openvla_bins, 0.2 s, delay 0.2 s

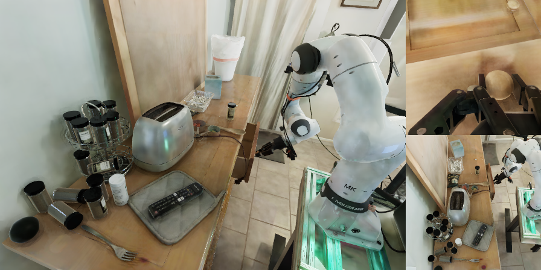R 326 110 1161, -78 48 41, -28 31 -91, 37. Camera 795, 5 -84 -54

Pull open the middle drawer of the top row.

141 131 125 128 128 128 0
